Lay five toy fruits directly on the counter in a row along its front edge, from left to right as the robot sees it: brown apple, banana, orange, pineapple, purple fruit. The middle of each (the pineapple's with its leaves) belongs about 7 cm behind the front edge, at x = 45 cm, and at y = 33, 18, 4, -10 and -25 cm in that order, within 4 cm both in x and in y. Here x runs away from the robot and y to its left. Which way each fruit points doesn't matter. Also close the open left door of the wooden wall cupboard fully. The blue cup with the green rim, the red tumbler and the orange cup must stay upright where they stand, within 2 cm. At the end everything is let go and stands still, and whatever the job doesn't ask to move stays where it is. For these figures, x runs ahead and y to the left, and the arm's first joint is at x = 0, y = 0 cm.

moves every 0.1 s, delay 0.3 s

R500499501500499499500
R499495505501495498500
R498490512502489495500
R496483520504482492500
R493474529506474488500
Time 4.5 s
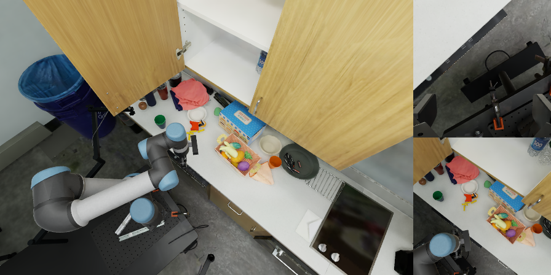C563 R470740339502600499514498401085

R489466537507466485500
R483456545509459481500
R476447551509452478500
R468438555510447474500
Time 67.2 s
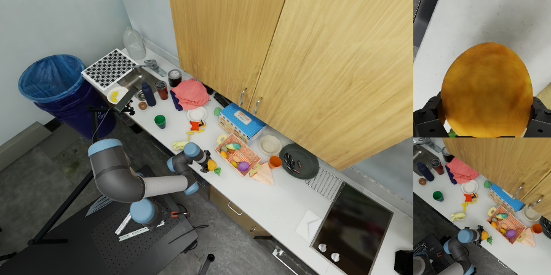C563 R505799351534594503519490598063

R500523499
R500520499
R499516499
R500512499
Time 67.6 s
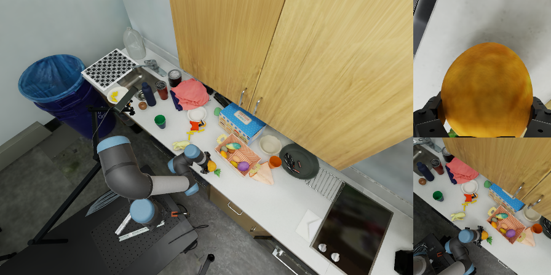C563 R505805351534594503519490598063

R500509499499500500522
R500506499499500500522
R500505499499500500522
R499504499499500500522
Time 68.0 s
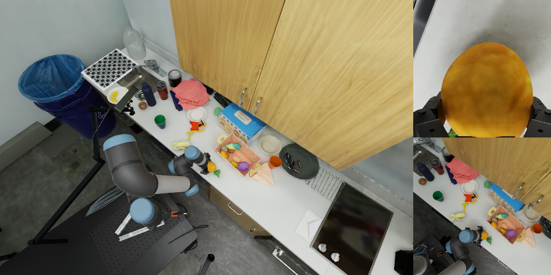C563 R505809351534594503519490598063

R499501499499500500519
R498498499
R497492500
R495486500
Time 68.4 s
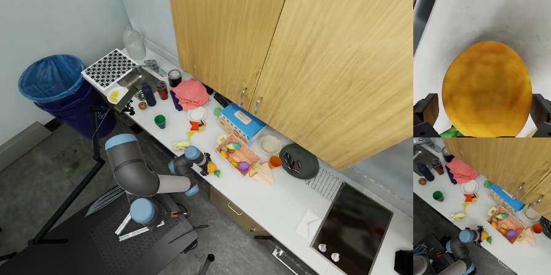C563 R505810350534594502519491598081

R494481500
R494477500
R496480500
R497479500
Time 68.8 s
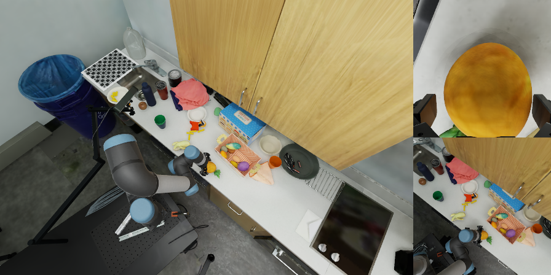C563 R504809350534594502519491598085

R498477500
R499475500
R500474501
R500478501
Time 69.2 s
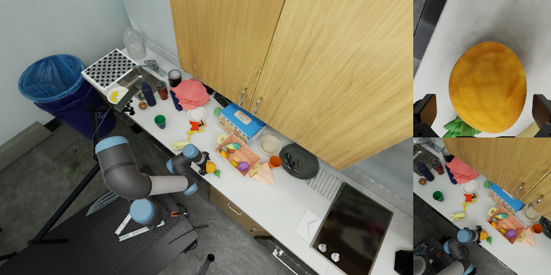C563 R502805350534594502519492598085

R501477501
R501476501
R501475501
R501473501
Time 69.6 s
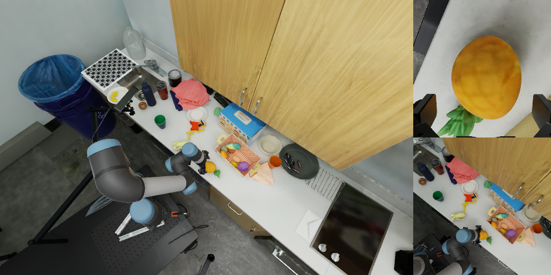C563 R502800350534594501519492598085

R502477501
R502483501
R502488501
R502492501
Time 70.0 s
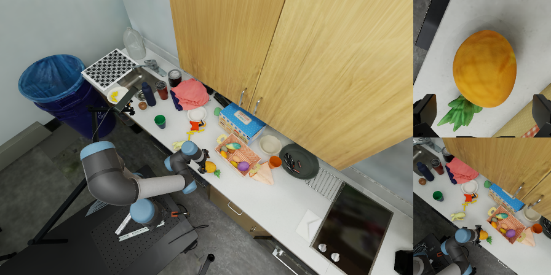C563 R501795350534594501519492598085

R502494501
R502495501
R501496501
R501498500
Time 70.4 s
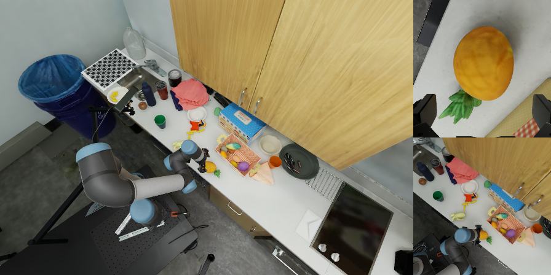C563 R502792350534594501519492598085

hold
hold
hold
hold
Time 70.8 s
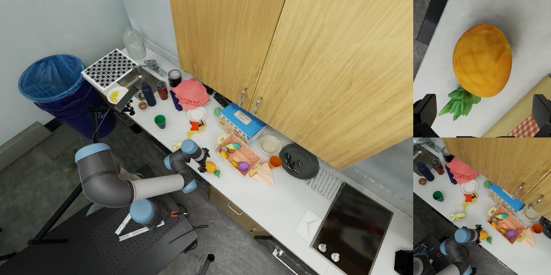C563 R502791350534594502519491598085

R503500501
R510499503499501502500
R521498506498501504500
R535497510497503508500
R548496514495504511500
R561495516494505514500
R571495517492505516500
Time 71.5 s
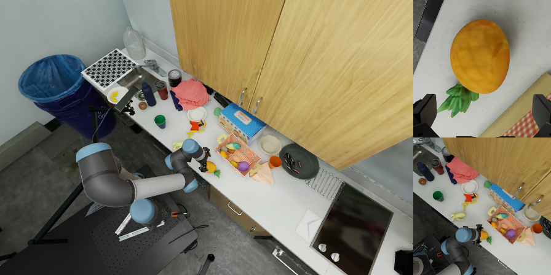C563 R503790351534594501519492598085

R579495516491506518500
R583495514490507520500
R585495512490507521500
R583496508490508521500
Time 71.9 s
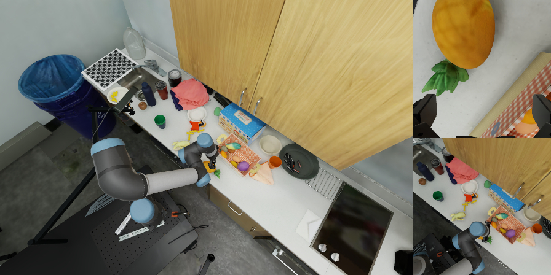C563 R518789354523597496523498597085

R580497504490508522500
R575498500491508521500
R568499497491507521500
R560500495492507520500
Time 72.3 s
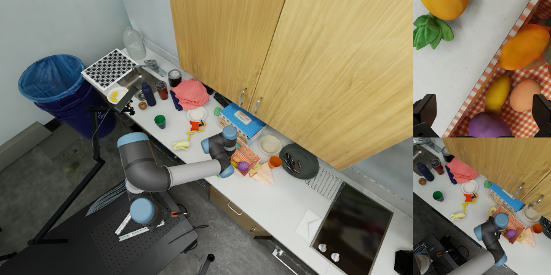C563 R538787357506599488528510595085

R551500493493506518500
R541501492494505516500
R532502492495504513500
R522502493496503510500
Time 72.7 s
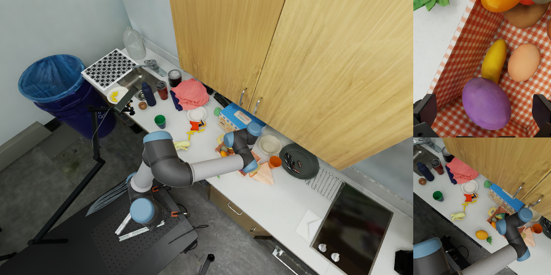C563 R555786357488598481531522593085

R514503495498502506500
R508503497499502504500
R504503498
R502503499
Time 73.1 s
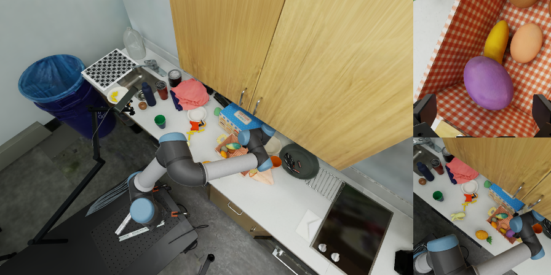C563 R563786355477595478531529591085

R500503499
R500503499
R500502499
hold
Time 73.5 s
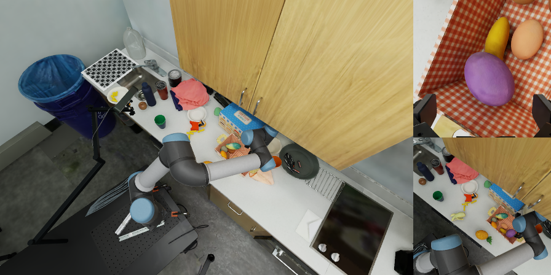C563 R565786354475594478532530590085

hold
hold
hold
hold
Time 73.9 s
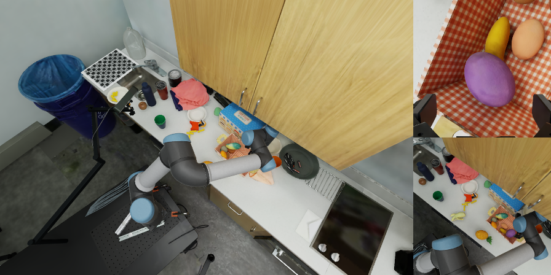C563 R565786354474594478532530590085

R499506500
R498512499
R497517498499500501500
R497522498
R497523498
R496524497
R495525496
R494525496
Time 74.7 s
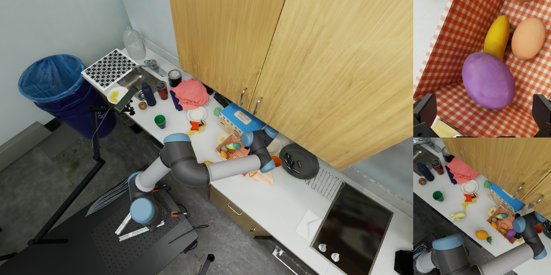C563 R565789354474594478532530590085

R494526495
R494525495
R494525495
R493525494
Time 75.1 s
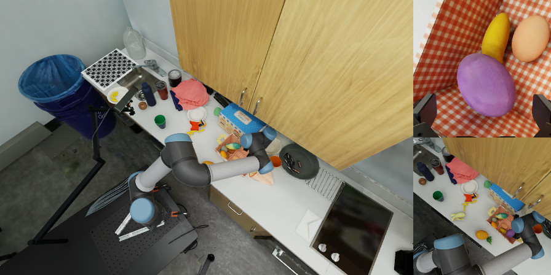C563 R564795353473594477532531590085

R493525494
R492525493
R493524493
R493521494
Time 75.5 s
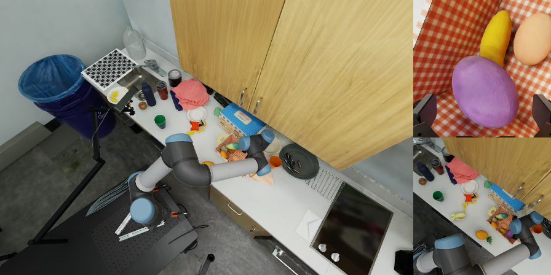C563 R563800352473594477532531590085

R494519495
R495514496
R496511497
R497508497
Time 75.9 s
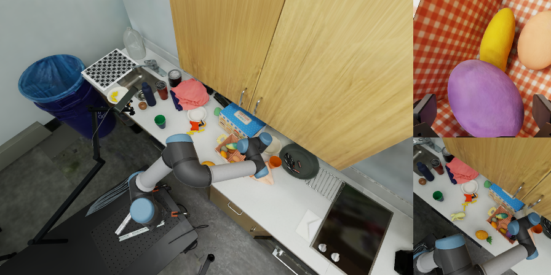C563 R561805351473594477532531590085

R498506498
R498505498
R498504498
R498503499500499501460
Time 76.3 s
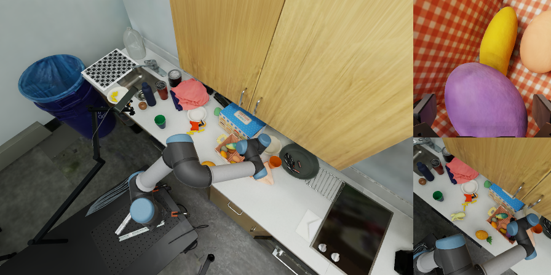C563 R560808350473594477532531590085

R499502499500499501460
R499502499500500501460
R499502499
R499501500500500501460
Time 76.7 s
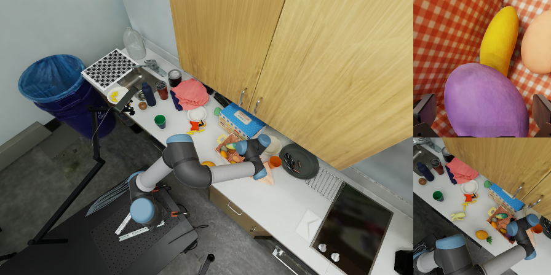C563 R560809350473594477532531590085

R500500500500500500460
R500497500500500500460
R500494501500500500460
R500488501500500500460
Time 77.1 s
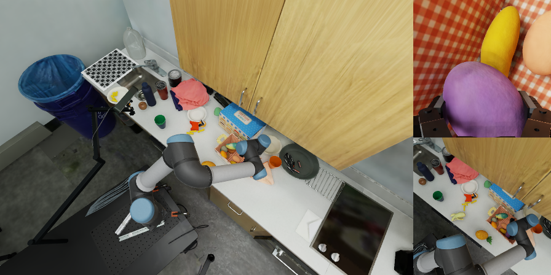C563 R560809350472593477531531590056

R501482501
R501477501
R502473501
R502471501
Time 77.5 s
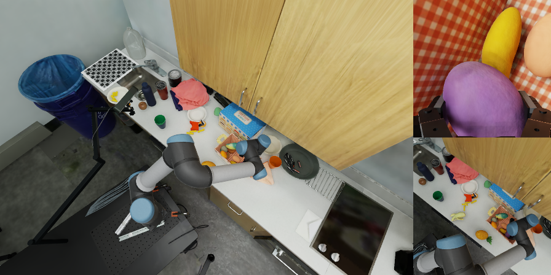C563 R560809350472593477531531590056

R502469501
R503474502
R503474502
R503473502
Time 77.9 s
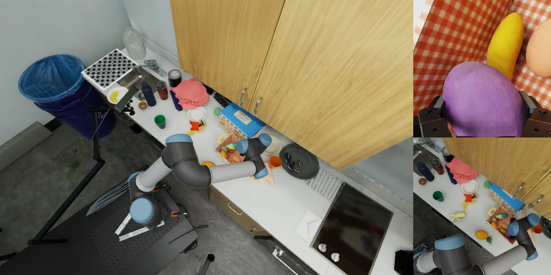C563 R559805349471593477531532590056

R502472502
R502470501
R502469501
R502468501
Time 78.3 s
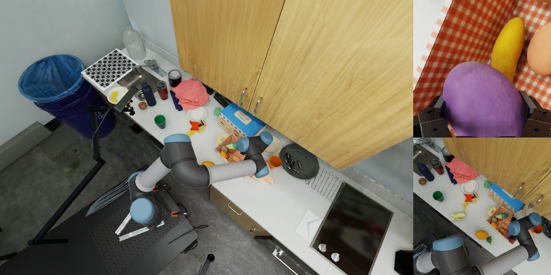C563 R559800350471593477531532590056

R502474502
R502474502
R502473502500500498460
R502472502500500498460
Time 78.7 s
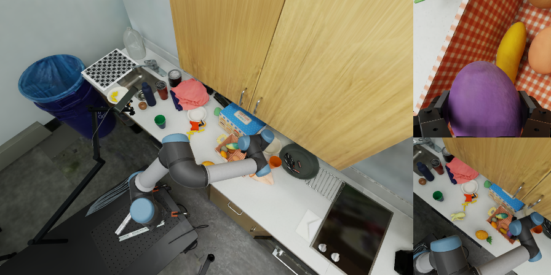C563 R559794349471593477531532590055

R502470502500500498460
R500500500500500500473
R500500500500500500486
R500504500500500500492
